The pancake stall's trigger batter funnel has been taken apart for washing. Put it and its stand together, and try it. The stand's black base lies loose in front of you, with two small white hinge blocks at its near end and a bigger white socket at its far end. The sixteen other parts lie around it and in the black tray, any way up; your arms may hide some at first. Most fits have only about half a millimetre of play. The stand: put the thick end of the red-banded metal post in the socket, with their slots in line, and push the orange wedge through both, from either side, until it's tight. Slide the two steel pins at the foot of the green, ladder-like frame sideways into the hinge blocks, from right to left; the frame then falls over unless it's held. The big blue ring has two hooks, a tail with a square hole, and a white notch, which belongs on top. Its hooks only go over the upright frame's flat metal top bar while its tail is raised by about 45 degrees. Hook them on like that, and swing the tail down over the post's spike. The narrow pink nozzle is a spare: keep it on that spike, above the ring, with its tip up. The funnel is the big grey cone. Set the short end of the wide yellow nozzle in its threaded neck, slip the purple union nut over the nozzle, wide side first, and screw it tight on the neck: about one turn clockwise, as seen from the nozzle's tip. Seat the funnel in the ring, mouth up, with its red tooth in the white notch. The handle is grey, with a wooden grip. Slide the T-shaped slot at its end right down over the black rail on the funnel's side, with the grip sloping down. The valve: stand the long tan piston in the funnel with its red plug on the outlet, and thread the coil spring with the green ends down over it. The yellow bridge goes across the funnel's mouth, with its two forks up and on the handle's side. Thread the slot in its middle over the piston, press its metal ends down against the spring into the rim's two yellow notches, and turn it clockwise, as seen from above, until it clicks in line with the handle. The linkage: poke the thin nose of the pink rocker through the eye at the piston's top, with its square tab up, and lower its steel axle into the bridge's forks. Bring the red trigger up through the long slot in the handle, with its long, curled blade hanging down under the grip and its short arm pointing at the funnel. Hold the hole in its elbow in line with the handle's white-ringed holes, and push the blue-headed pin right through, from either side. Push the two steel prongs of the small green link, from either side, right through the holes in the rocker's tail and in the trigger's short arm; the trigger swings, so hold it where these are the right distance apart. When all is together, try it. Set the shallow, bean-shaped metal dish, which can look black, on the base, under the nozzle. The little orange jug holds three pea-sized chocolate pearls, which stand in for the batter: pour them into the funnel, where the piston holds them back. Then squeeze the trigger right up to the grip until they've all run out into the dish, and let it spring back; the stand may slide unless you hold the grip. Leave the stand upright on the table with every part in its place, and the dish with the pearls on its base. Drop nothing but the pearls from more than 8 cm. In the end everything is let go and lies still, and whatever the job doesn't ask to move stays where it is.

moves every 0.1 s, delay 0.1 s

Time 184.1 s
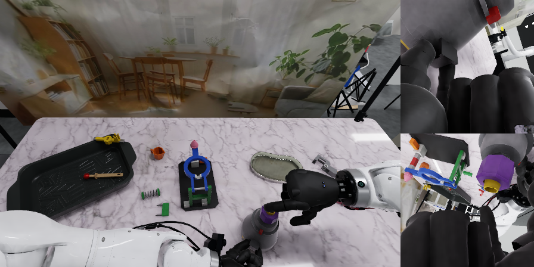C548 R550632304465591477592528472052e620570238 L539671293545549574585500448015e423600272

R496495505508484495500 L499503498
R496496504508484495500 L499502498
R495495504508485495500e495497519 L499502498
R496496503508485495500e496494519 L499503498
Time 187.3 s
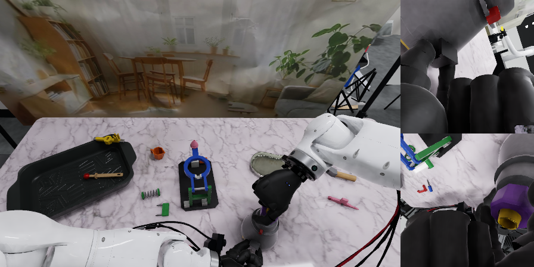C548 R544641310500600500588500547052e609564267 L539671293545549574585500448015e423600272

R503500495500500500478 L499503499
R503499495500500500480 L499503499
R502500497500500500492 L499502499
R501500498500500500492 L498502499
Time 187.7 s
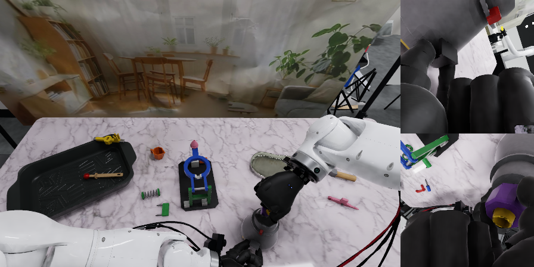C548 R545641308500600500588500547040e610563266 L539671293545550574585500448015e423600272

R501500499500500500492 L498502499
L499502499
L499502499
L498502499
L498502499
L499502499
L499502499
L498502499
R501500500500508500490 L498502499
R501500501500516500490 L499502499
R502500501501518500490 L499502500
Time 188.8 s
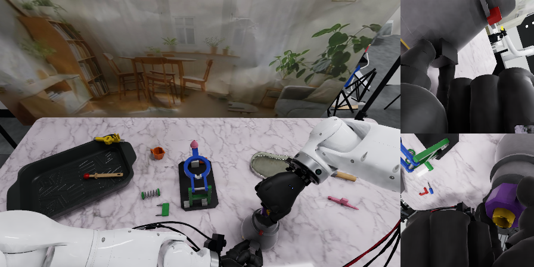C548 R545641308500600499593501536040e612563262 L539671293545550574585500448015e423600272

R502500501501518500490 L498502500
R502500500501519500490 L498502499
R502500500501519500490 L499502499
R502500499501518500490 L499502499
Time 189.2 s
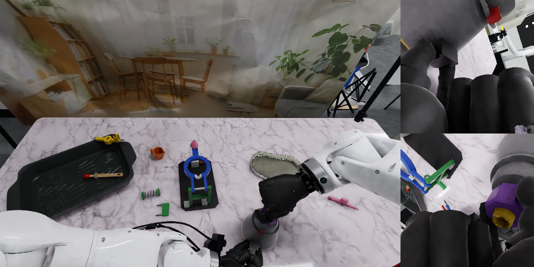C548 R546641309499600501600501509040e617562253 L539671293545550574585500448015e423600272

R502500499500518499490 L499502499
R502500499500518499490 L499502499
R502500499501518500490 L498502499
R502501499501518500490 L499502499
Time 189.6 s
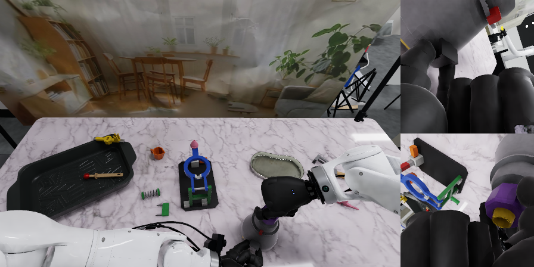C548 R547641309500600501598500481040e621560244 L539671293545550574585500448015e423600272

R502501499501518500490 L499502499
R502500498501518499490 L498502499
R501500498501518499490 L498502499
R501500498500519500490 L499502499
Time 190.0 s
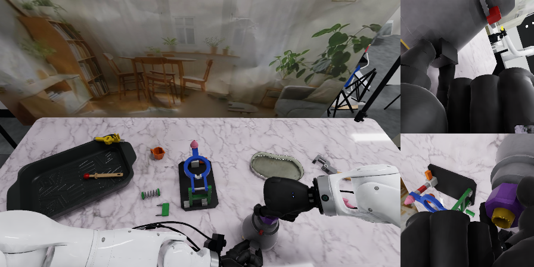C548 R548641309501600502590500455040e623558237 L539671293545550574585500448015e423600272

R501501497500519500490 L499502499
R501501497501518500490 L499502499
R501501497500518500490 L499502499
R501500497500518499490 L499502499
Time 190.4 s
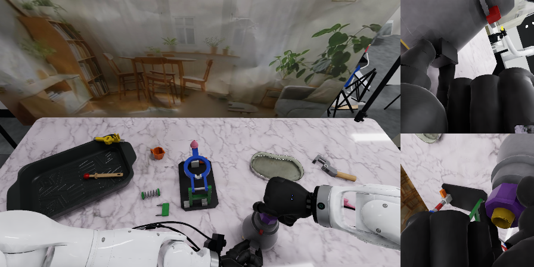C548 R549641308501600502574501432040e624557233 L539671293545550574585500448015e423600272

R501500497500518499490 L499502499
R501500496500519500490 L499502499
R500501496500519500490 L499502499
R500501497500519499490 L499502499
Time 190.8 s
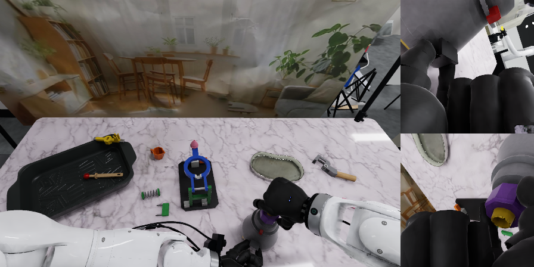C548 R549641307502600502552501415040e624557232 L539671293545550574585500448015e423600272

R500501497500518499490 L498502499
R499501497500518500490 L498502499
R499501497500519500490 L498502499
R499500497500518500490 L498503500
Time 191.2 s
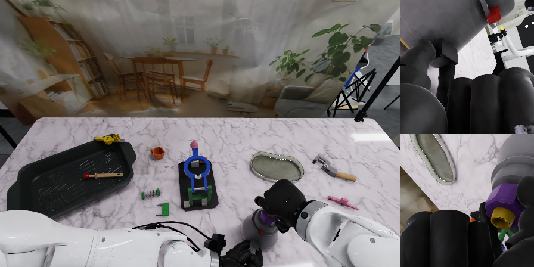C548 R550641306504600502526501404040e623560236 L539671293545550574585500448015e423600272

R498500497500518500490 L498503500
R498501497500518500490 L498502499
R498501497500518500490 L498503499
R498501497500518500490 L498503500
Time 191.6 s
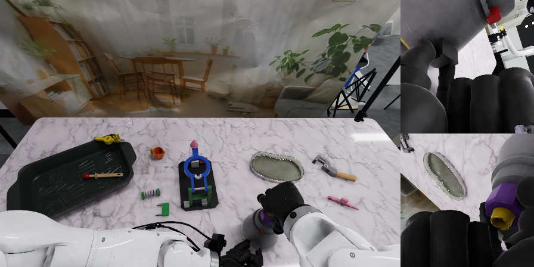C548 R550641305505600501499501400040e620566243 L539671293545550574585500448015e423600272

R497501498500519500490 L498503500
R497501498499519500490 L498503500
R497501498499518500490e484535508 L498503500
R497501498500518500490 L498503500
